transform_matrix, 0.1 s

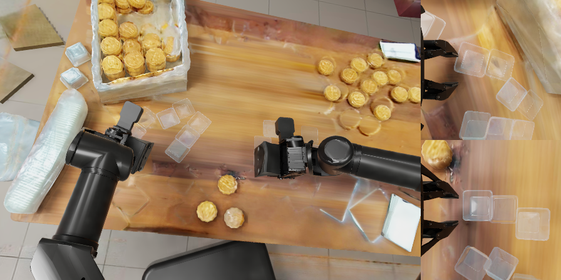R 392 -279 45, 0 -2 -100, -41 -91 2, 42. L 627 107 23, 25 -25 -94, -70 -71 1, 50. Camera 347 86 893, 23 -25 -94, -38 -92 15
right matrix: 0.910 -0.415 -0.003 0.392 -0.415 -0.910 -0.016 -0.279 0.004 0.015 -1.000 0.045; gripper: 0.042
left matrix: 0.668 -0.702 0.248 0.627 -0.655 -0.713 -0.251 0.107 0.353 0.005 -0.936 0.023; gripper: 0.050

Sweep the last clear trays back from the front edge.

right matrix: 0.923 -0.383 0.036 0.366 -0.383 -0.924 -0.010 -0.286 0.037 -0.004 -0.999 0.085; gripper: 0.049
left matrix: 0.669 -0.698 0.255 0.626 -0.652 -0.716 -0.249 0.114 0.357 0.000 -0.934 0.055; gripper: 0.051
